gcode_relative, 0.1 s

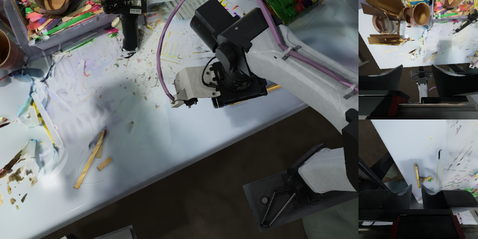R 210 -184 62, -1 4 -100, 100 -9 -2, 27. L 268 280 301, 46 2 -89, 4 -100 -1, 87. Camera -1 -1 853, 24 -4 -97, -33 -94 -4

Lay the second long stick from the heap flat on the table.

T1 G91 G1 X0.5 Y-0.8 Z-5.0 A0.3 B0.0 C-0.4 S26.4
